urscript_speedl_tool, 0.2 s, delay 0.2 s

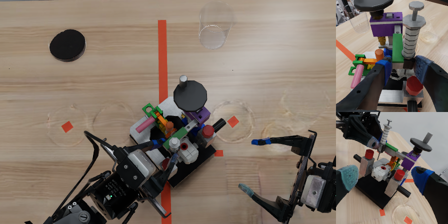R 135 640 113, -95 1 31, 29 -33 90, 70. L 2 668 145, 71 25 66, 67 5 -74, 26. Camera 816, 0 95 30, 100 0 0

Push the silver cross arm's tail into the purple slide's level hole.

speedl(in_tool([0.000, 0.000, 0.000, 0.00, 0.00, 0.00]), a=5) # right
rq_move(65) # right
speedl(in_tool([0.004, 0.001, 0.015, 0.00, 0.00, 0.00]), a=5) # left
rq_move(255) # left
